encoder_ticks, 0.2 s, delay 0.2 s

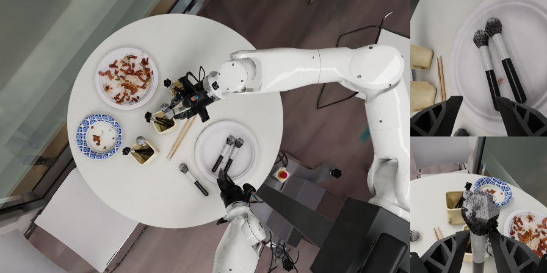R joints 10 -44 -21 -79 73 19 27, 608 -90 270, 48 62 -62, 85 -51 15, 18. L joints -22 -68 63 -127 -56 19 35, 358 3 100, 51 -48 -71, -73 20 -66, 35. Camera 457 -30 1112, 3 -5 -100, -87 -49 0
2164,1547,1812,1151,2877,2263,2360,18,1798,1270,2770,598,1408,2259,2445,35

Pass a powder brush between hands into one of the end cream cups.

2136,1585,1830,1195,2894,2186,2385,0,1783,1312,2739,657,1327,2145,2253,34
